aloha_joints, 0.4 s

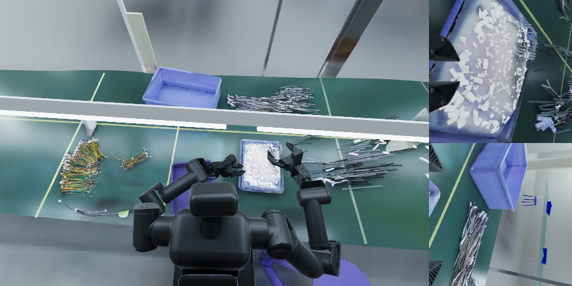R joints 23 -39 -27 -130 -40 34 21, 490 -320 275, 86 41 -30, 44 -90 5, 108. L joints -30 18 -55 -102 22 48 -18, 421 -154 84, 28 -76 -59, -93 -36 3, 29. Camera -110 -24 1345, 49 3 -87, 5 -100 -1
[-0.524, 0.317, -0.966, -1.782, 0.376, 0.832, -0.307, 0.27, 0.397, -0.684, -0.467, -2.262, -0.691, 0.601, 0.363, 1.00]

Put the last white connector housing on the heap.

[-0.465, 0.417, -0.877, -1.968, 0.491, 1.007, -0.180, 0.27, 0.397, -0.684, -0.467, -2.262, -0.691, 0.601, 0.363, 1.00]
